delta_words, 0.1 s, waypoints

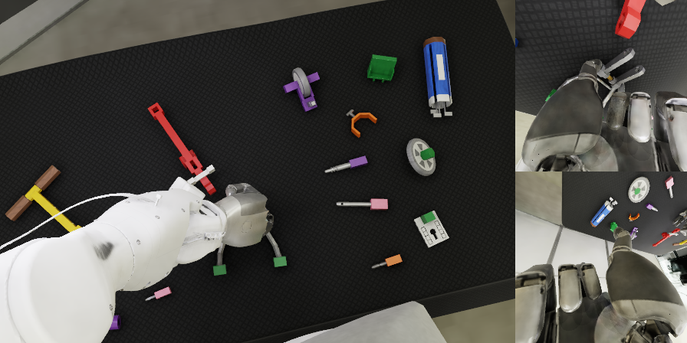R 476 628 355, -6 96 26, -10 26 -96, 94, tips -57 -45 198, -59 -158 197, -20 -77 100, 0 -78 94, 18 -84 82. L -32 920 164, -7 91 42, 99 0 16, 56, tips -49 65 197, -50 135 198, -22 77 101, -3 78 96, 16 84 85. Camera 940, 0 97 26, 100 0 0

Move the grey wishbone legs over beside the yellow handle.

R right 0 L up 16 cw 1 close 43
